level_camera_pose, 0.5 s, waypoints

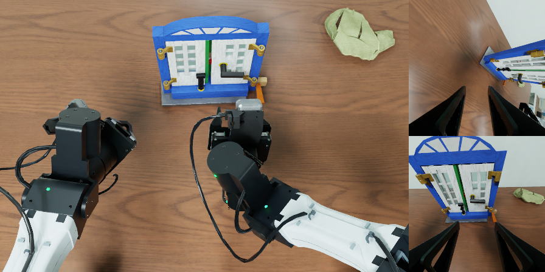R 60 734 312, -3 33 94, 100 5 1, 58. L -157 738 274, 17 73 67, 67 -58 46, 36. Camera 901, 0 94 34, 100 0 0
R515683328497533594600505501058 L461685319517573567567442546036

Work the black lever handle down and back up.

done
